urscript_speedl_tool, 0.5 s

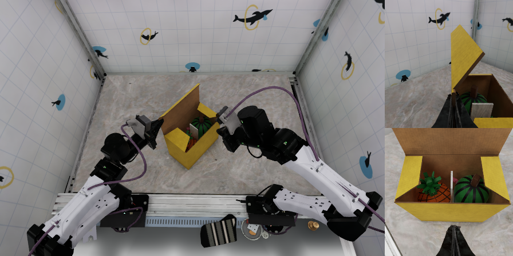R 76 656 362, -59 63 50, 65 1 76, 0. L -137 652 405, 67 0 74, 74 -2 -67, 2. Camera 946, -3 87 50, 100 3 0

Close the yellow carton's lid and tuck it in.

speedl(in_tool([0.000, 0.000, 0.000, 0.00, 0.00, 0.00]), a=5) # right
rq_move(255) # right
speedl(in_tool([-0.010, 0.063, 0.000, 0.00, 0.00, 0.68]), a=5) # left
rq_move(255) # left
